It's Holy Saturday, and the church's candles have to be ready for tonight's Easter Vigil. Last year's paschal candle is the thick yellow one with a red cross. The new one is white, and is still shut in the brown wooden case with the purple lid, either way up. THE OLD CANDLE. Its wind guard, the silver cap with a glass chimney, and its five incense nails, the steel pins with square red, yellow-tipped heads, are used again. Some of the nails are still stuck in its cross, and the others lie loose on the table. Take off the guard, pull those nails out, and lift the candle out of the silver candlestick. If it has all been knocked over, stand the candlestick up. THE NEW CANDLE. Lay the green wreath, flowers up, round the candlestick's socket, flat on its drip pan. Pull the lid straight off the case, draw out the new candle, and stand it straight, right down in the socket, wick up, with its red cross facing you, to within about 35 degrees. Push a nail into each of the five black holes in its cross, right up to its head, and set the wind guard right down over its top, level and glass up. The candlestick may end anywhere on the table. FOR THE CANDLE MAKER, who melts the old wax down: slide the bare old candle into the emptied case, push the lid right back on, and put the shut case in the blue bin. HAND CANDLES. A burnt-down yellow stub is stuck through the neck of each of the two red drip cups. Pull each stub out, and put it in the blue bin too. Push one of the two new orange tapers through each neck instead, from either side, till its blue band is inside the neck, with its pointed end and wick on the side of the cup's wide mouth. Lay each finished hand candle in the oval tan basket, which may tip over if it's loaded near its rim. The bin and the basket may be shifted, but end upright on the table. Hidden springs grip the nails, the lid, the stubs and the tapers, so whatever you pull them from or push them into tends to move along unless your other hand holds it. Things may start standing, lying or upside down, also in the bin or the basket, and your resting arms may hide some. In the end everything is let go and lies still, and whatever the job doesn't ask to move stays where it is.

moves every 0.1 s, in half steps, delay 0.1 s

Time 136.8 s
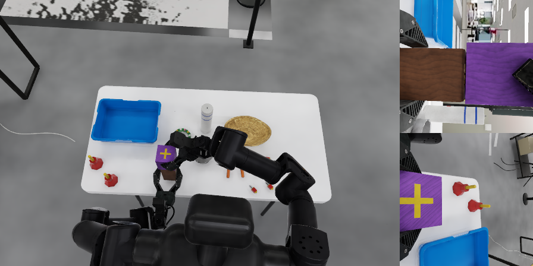C564 R465771352430571506507499600073e582734310 L469804356506499600600499494073e409756277

R502510498 L504498498
R502514500 L504498500
R504520500e508494501
R500500500500500500490 L500500500
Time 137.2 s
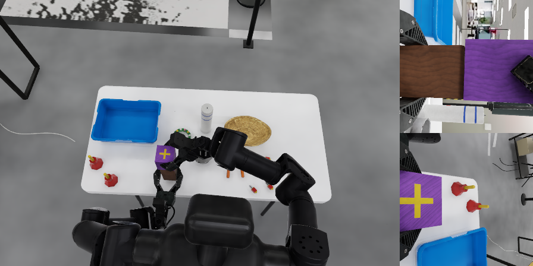C564 R464772352429570506507499600073e583734310 L469804356506499600600499494073e409756277

R500500500
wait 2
R502494502
R506490501
R508486501
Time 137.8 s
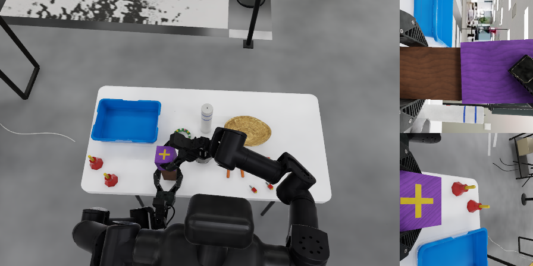C564 R465771352429570506507499600073e583733311 L469804356506499600600499494073e409756277

R508484501500500498490
R506490503
R502492500
R500496498
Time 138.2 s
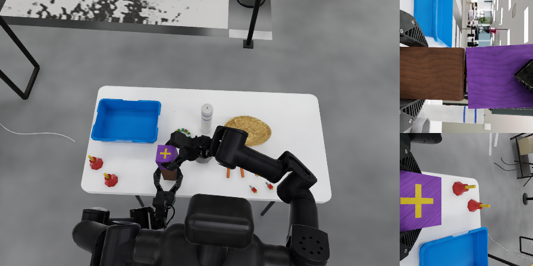C564 R466770352430571506507499600073e583732311 L469804356506499600600499494073e409756277

R500496498
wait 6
R500502500500500504490
R500502500499500508490
R500506500499500510490
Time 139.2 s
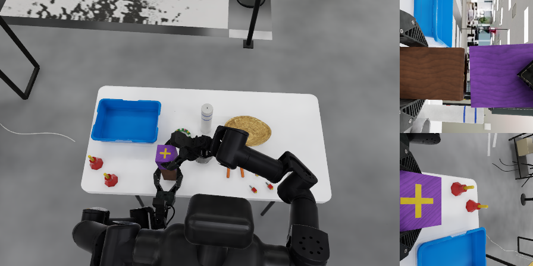C564 R466769352428569506507499600073e584733311 L469804356506499600600499494073e409756277

R500504498499500510490
R500508498499500506490
R500508500
R500510500
